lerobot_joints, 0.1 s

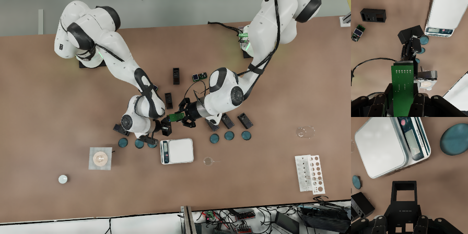R joints 75 31 -40 -116 74 140 3, 486 -82 110, 3 48 -88, -31 -83 -46, 41. L joints -74 8 30 -108 -40 139 -118, 460 -12 384, 9 -61 -79, 99 15 0, 35. Camera 584 -39 1525, -11 1 -99, 7 100 0
{"right_j1.pos": 75.0, "right_j2.pos": 31.0, "right_j3.pos": -40.0, "right_j4.pos": -116.0, "right_j5.pos": 73.6, "right_j6.pos": 140.2, "right_j7.pos": 3.0, "right_grip.pos": 47, "left_j1.pos": -74.3, "left_j2.pos": 8.0, "left_j3.pos": 29.5, "left_j4.pos": -108.3, "left_j5.pos": -40.3, "left_j6.pos": 139.2, "left_j7.pos": -118.3, "left_grip.pos": 39}

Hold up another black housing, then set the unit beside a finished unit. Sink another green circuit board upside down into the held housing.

{"right_j1.pos": 66.4, "right_j2.pos": 31.0, "right_j3.pos": -36.7, "right_j4.pos": -113.5, "right_j5.pos": 78.7, "right_j6.pos": 126.5, "right_j7.pos": 3.5, "right_grip.pos": 1, "left_j1.pos": -74.3, "left_j2.pos": 8.0, "left_j3.pos": 29.5, "left_j4.pos": -108.3, "left_j5.pos": -40.3, "left_j6.pos": 139.2, "left_j7.pos": -118.3, "left_grip.pos": 0}
